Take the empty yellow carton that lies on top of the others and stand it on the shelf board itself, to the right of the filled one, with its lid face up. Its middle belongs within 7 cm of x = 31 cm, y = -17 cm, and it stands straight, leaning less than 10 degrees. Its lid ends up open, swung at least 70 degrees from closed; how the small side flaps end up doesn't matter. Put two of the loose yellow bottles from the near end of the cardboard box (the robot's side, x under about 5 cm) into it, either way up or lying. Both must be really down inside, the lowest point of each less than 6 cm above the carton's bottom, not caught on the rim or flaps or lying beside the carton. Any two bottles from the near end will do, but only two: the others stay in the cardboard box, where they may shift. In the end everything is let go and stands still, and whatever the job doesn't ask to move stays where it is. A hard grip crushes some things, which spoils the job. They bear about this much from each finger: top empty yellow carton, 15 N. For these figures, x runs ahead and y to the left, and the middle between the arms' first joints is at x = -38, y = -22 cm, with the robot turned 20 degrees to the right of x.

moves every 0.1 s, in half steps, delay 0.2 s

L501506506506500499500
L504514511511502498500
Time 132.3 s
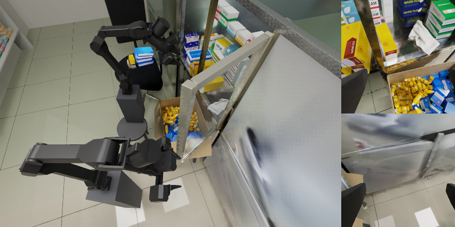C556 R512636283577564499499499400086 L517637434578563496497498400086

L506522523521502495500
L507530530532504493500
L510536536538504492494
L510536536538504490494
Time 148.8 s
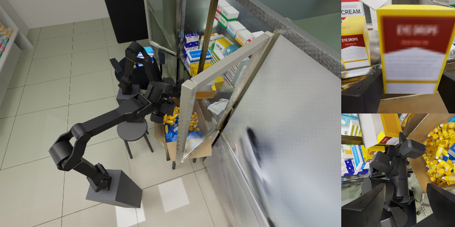C556 R497654368542563566481577439043 L545693418596524511511501401050

R460524410479488492500 L582528518500488500500
R470518434485492495500 L568526515500494500500
R479512456490494496500 L559522514
R491504480 L547522512
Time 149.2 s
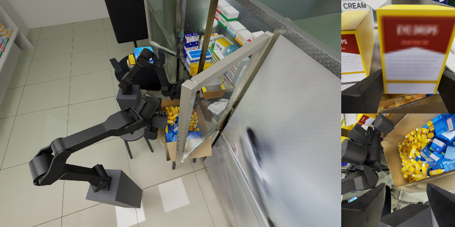C556 R491658352540569560489569428043 L559698421595524518519501402050

R497500493 L539522507
L522522504
L508524501
L502514500
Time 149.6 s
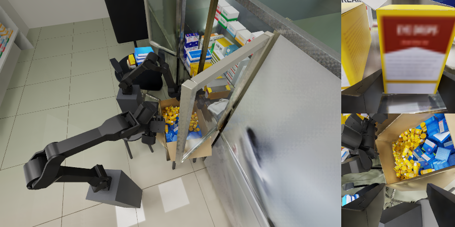C556 R489659348540570559492567426043 L568702423595524519519500402050

L500506502
L498502500502498500514
L498504500500498502510
hold
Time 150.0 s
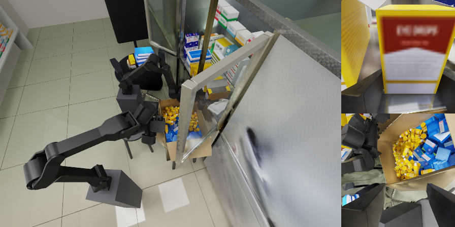C556 R489659348540570559492567426043 L569704423595524519519500402053

hold
hold
hold
hold
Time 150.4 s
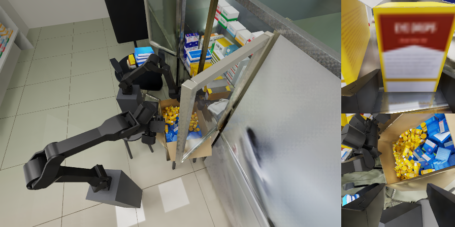C556 R489659348540570559492567426043 L569705423595524519520501402059

L485496495
L470492495
L445486489504504503500
L429482486507506505500
L431486489521514518500
L441494490533524532500
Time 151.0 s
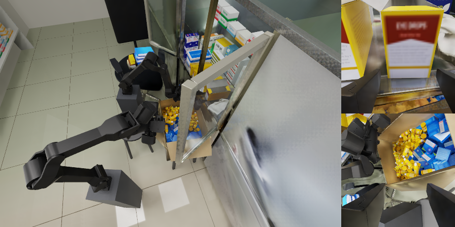C556 R489659348540570559492567426043 L561703421595525518518502402059

L448500493540528537500
L448502493540528537500
L450500494538528537500
L448500493538530539500
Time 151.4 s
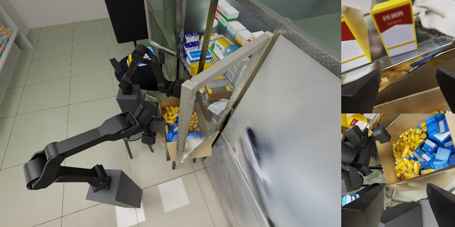C556 R489659348540570559492567426043 L548701419589544510496529404059

L448500493540530539500
L448500493540530537500
L450500494537532536500
L450502494534532538500
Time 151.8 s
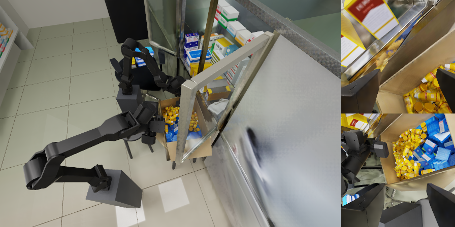C556 R489659348540570559492567426043 L537701418576564507467548419059

L450508494530536537500
L453510492528540537500
L458514495524542538500
L460514495520544540500
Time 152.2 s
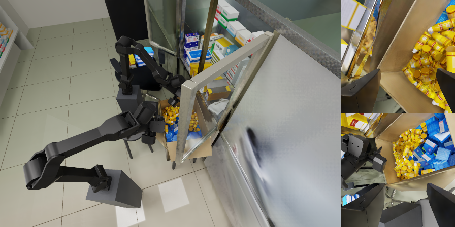C556 R489659348540570559492567426043 L528702417561579506440551439059

L460518495518544539500
L458518495518544539500
L458518495518544539500
L460518495518544539500
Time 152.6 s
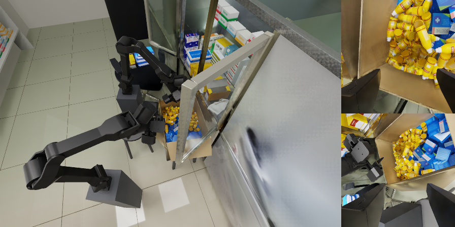C556 R489659348540570559492567426043 L519706416535593502410535472059

L464524496516544539500
L466526496514544541500
L470538497507546542495
L474544496503546541495
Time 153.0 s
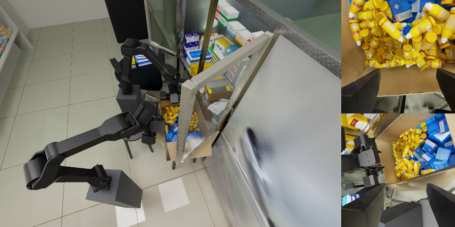C556 R489659348540570559492567426043 L511710415509599505400509504059

L478548498499542540495
L482546499498540538495
L488536498497530528495
L494526499499520520495
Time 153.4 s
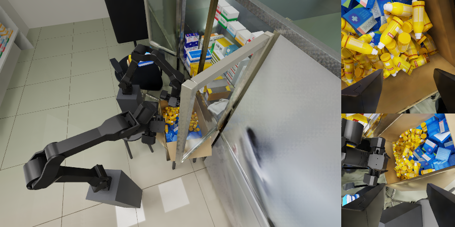C556 R489659348540570559492567426043 L507718415486599506406485530050

L498512500498508510495
L500504500500502502495
L500500500500500500496
hold
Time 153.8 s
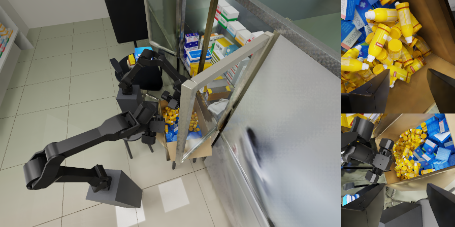C556 R489659348540570559492567426043 L505722415475597507413474542040

hold
hold
hold
hold
